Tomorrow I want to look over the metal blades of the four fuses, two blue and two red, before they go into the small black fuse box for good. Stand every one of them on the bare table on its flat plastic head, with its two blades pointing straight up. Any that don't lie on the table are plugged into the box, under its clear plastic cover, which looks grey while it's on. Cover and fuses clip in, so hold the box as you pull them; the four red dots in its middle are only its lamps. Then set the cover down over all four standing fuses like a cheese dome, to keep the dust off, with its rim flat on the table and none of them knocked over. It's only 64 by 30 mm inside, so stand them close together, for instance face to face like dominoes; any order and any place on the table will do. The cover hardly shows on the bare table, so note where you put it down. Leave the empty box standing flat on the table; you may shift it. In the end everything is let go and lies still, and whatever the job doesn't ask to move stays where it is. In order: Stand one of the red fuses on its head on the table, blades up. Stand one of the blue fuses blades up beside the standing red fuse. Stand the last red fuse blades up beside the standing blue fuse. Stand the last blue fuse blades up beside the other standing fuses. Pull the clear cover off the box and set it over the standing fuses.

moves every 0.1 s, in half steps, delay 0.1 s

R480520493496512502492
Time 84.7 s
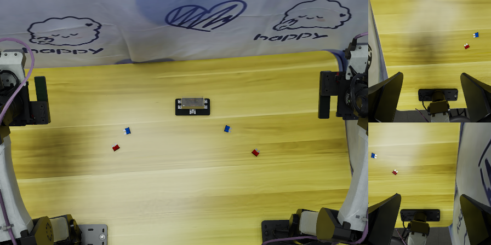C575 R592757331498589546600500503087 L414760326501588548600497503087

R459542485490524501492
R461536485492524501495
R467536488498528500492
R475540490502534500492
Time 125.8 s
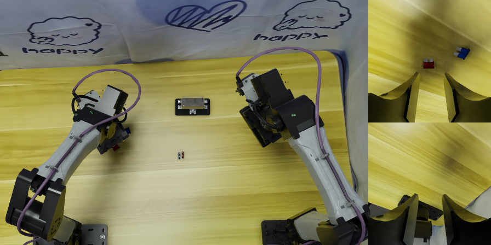C575 R556781320487597521585500553035 L454826322491598518582497557037

R557442512521534513500 L496500498
R557434514523534514500
R551436513523532512500
R555438514523532510500
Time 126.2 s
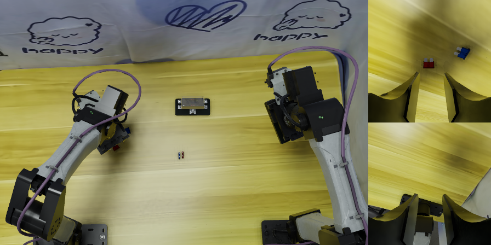C575 R567774321489595528593500537035 L454826321491598518582498557037

R559442512525534510500
R555446514523532510500
R557442514526532508500
R557438516528532506500
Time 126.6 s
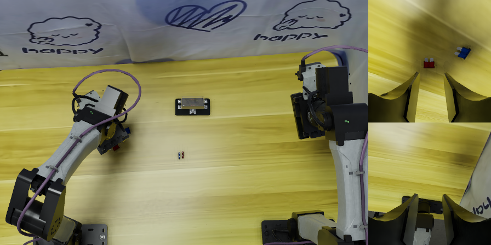C575 R577768322493594534598500520035 L454826321490598518582498557037

R553444515528530506500
R551448515526528504500
R545452515526526504500
R541454517526524502500
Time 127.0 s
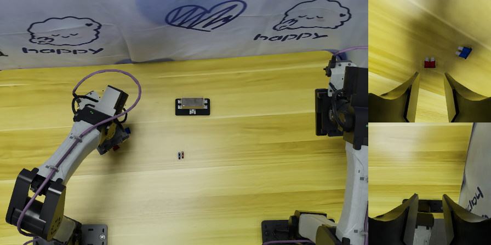C575 R587762322499592540600499504035 L454826321490598517582498557037

R535460518524520502500
R525466518522516501500
R515478519520510501500
R507492518518506501500
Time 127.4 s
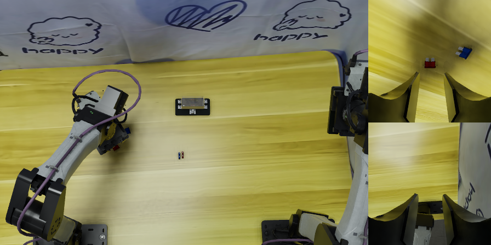C575 R591759322502590543600499496035 L454826321490598517582498557037

R503498518516504501500
R503502520516504501500
R502500524520504501500
R502500526522504501500
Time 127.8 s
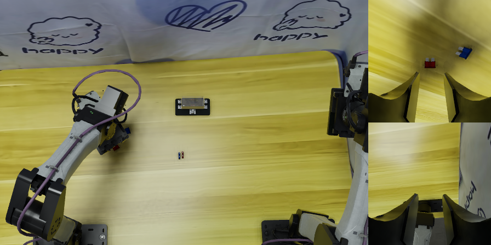C575 R591762321502592539600500496035 L454826321490598517582498557037

R504494528524504500500
R504486532526504500500
R506482532526504500500
R506482532526504500500
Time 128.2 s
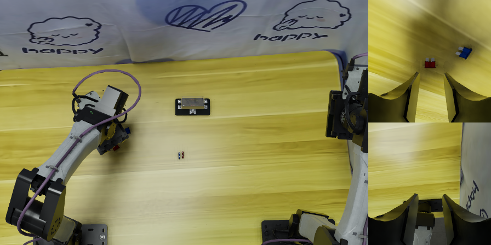C575 R591763321502592539600500496035 L454826321490598517582498557037

R504482530526504500500
R504482530524504500500
R504480530522502499500
R504484528518502499500
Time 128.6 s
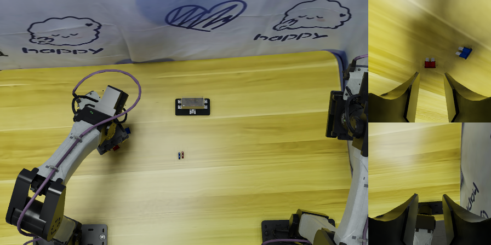C575 R591762321502590544600501495035 L454826321490598517582498557037

R504490524512502499500
R503494518508500499500
R501496510
R500500504
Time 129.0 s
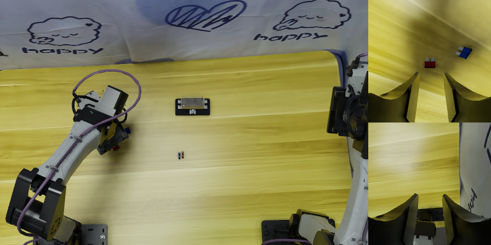C575 R592761324502587549600501494035 L454826321490598517582498557037

hold
hold
hold
hold
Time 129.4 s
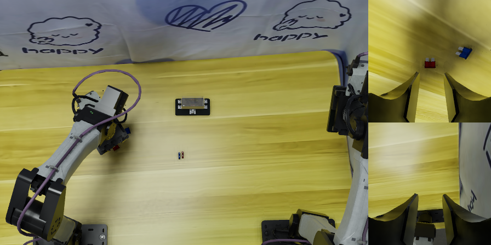C575 R592761325502587549600501494035 L454826321490598517582498557037

L500506500488500493500
L500512498479500487500
L500516496469500478500
L505514490464502472500
L509512485462504470500
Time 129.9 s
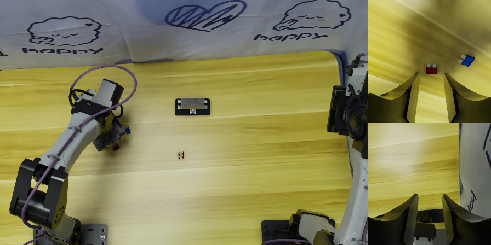C575 R592761324503587549600501494035 L451829323494600506581501559037

L513510483462506468500
L513510479460506465500
L514508477460504465500
L514502477470504472500
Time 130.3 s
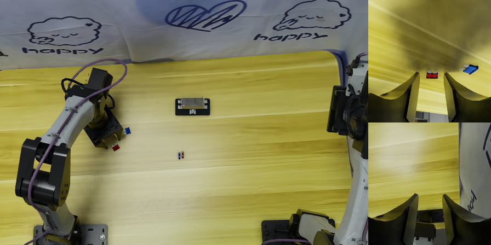C575 R592761324503587549600501494035 L451832323506599489581502559037

L516494475479504481500
L517488477489504485500
L515490483491502487500
L513492485493502490500
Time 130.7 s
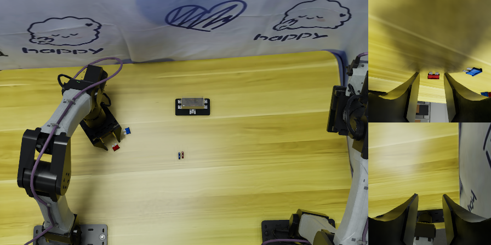C575 R592761324503587549600501494035 L451833322511598483582501558036

L511492485493502492500
L511498489494500494500
L506504492496500496500
L504510496
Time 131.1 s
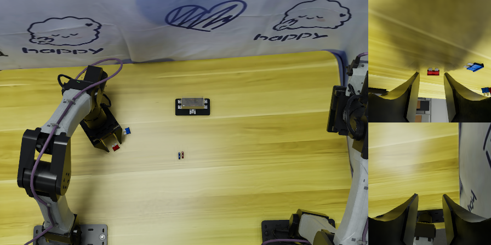C575 R592761324503587549600501494035 L452832320514597481582500557036

L502514496
L500518496
L500520498
L500518498
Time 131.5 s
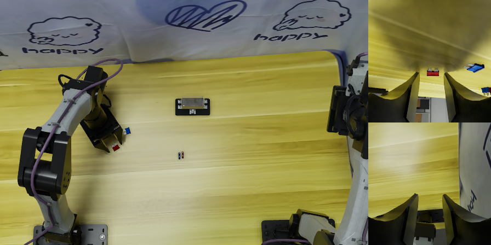C575 R592761324503587549600501494035 L453832320514597479582500557036

L500516498
L500514498
L500514498
L500514498
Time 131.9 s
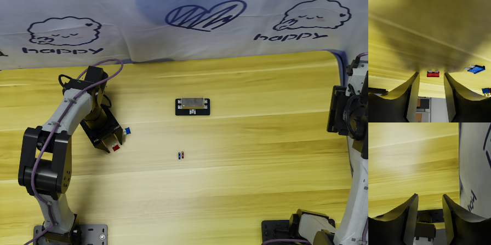C575 R592761324503587549600501494035 L453833320514597479582500557036

L500512500
L500510500
L500510500
L500510500
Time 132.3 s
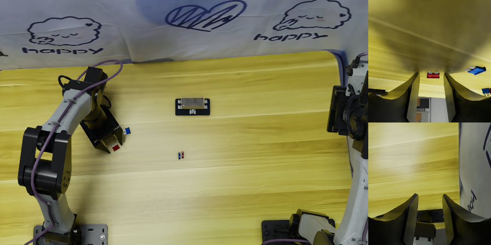C575 R592761324503587549600501494035 L453833320515597479582500558036

L498510500
L498510500
L498506500
L498502500
L498502500502500502464
L498502500502500502464
L496502500500500504482
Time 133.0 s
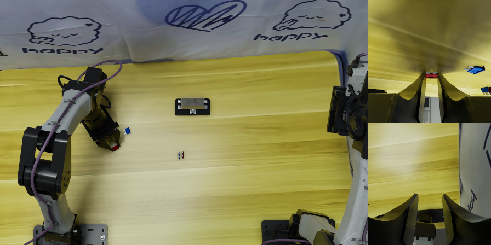C575 R592761324502587549600501494035 L453833320517596479581498558018

L496502500502500504483
L494502500502500504483
L494480500
L494458500
L496440502509502511490
L496420502517502515490
L500424506529510520490
L504436506535514524490
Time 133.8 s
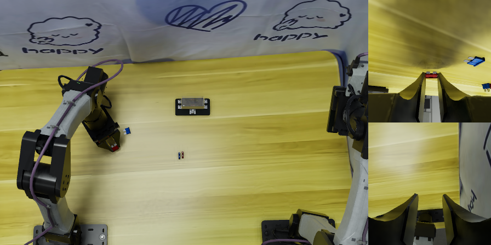C575 R592761324502587549600501494035 L454828320514598484583497555018

L506460504535522524490
L508478501533528524490
L510484505535532520490
L511482515539536517490
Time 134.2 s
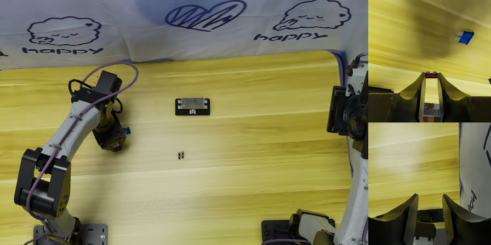C575 R592761324502587549600501494035 L457825317503600495591499542018

L513478519543540515490
L515476523545540513490
L517476523546542509490
L518474527546542507490
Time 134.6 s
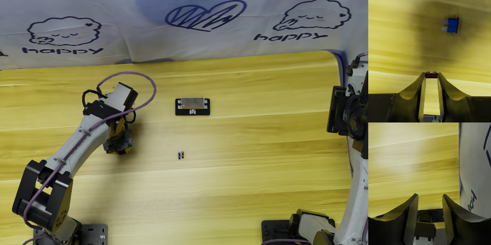C575 R592761324502587549600501494035 L460825316499600509598499521018

L520472529548542505490
L522470531548542503490
L524468530548542499490
L526466532550542497490
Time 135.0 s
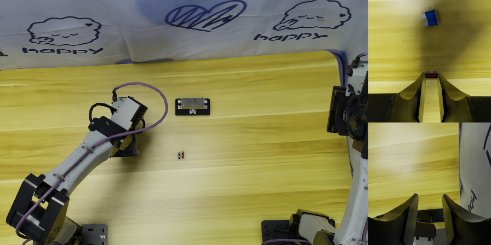C575 R592761324502587549600501494035 L463825315502597523600499498018

L530464532550542495490
L534462534551542493490
L536460536551542489490
L538460536551542487490
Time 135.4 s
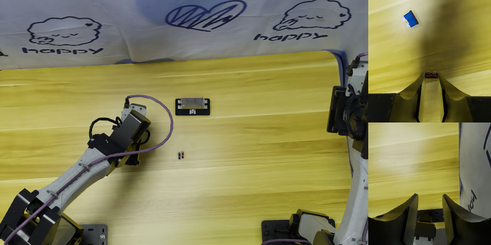C575 R592761324502587549600501494035 L467825314511593536597498475018

L540456535549542483490
L544454535549544481490
L550450533548544477490
L554448530546546475490
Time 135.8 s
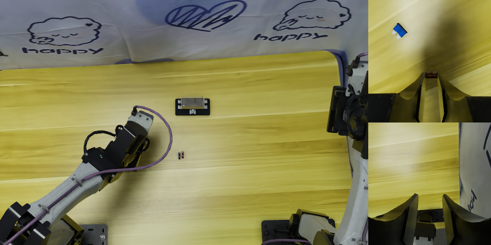C575 R592761324502587549600501494035 L469825314524585546590499456018

L558446528544548471490
L558446526544548469490
L558446526544548467490
L558444526542548465490
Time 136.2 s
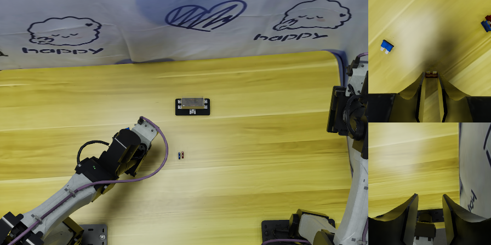C575 R592761324502587549600501494035 L473825313542577548577497436018

L558448528542548463490
L558454528543548461490
L561458524541548459490
L561460524541550457490
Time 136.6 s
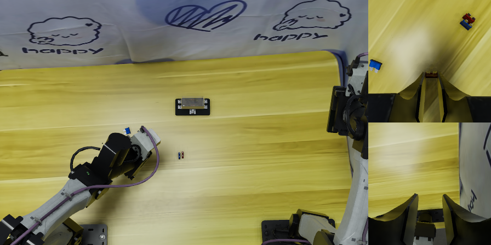C575 R592761324502587549600501494035 L477826313561566543561495421018

L563452522539550456490
L561444520537550454490
L561432520537552452490
L559430516535552454490
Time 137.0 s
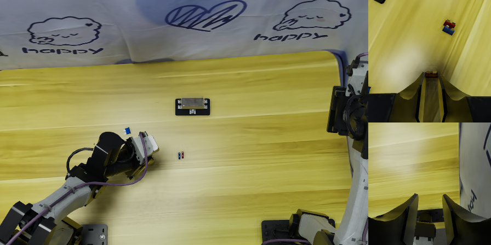C575 R592761324502587549600501494035 L483827313579552532542491410018

L556432510533552454490
L554430505531552454490
L550434507529552454490
L548436507529552454490
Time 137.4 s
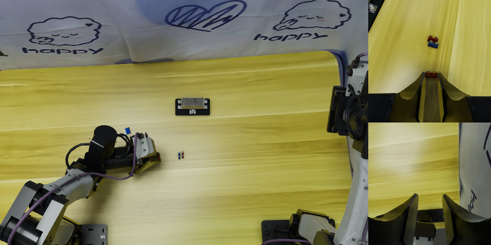C575 R592761324502587549600501494035 L488826311592536515520488403018

L541450515530538462490
L531460518530526472490
L521468519527514480490
L517466523525508484490
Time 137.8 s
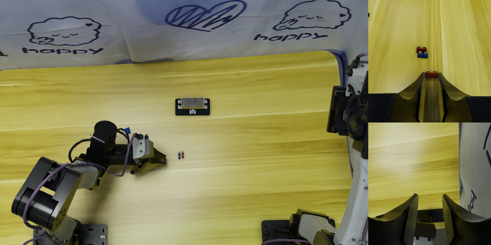C575 R592761324502587549600501494035 L491826310597525502505489401018

L513474523523506487490
L511480521519504489490
L509486519517504491490
L507488518517502491490
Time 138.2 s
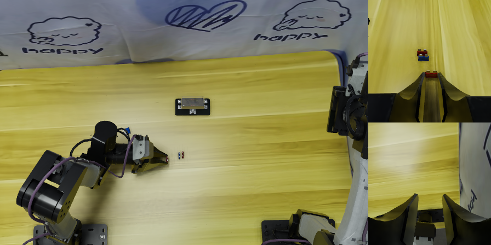C575 R592761324502587549600501494035 L492827310597523501503492400018

L507488518517502491490
L507486516515502491490
L505482514515502491490
L505476514514502493490
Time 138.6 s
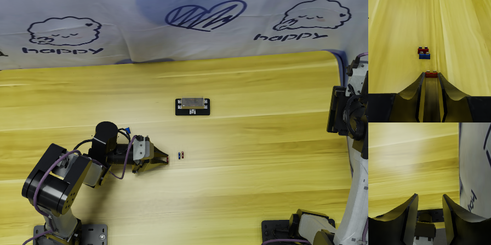C575 R592761324502587549600501494035 L492829311597522502503493400018

L505476514512502493490
L505476512512502493490
L505476512512502493490
L505478512510500495490
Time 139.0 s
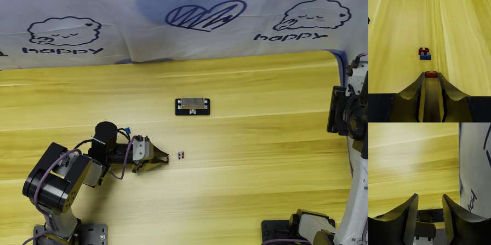C575 R592761324502587549600501494035 L493828311598521502503495400018

L503484510508500497490
L503486508
L502488506
L502490506
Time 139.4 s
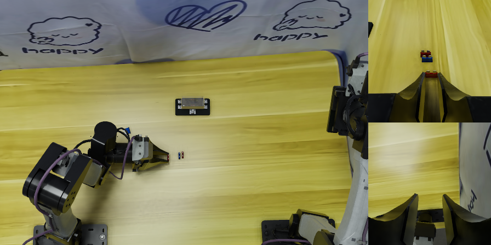C575 R592761324502587549600501494035 L493827312598520502502497400018

L502490506
L502494504
L502496504
hold
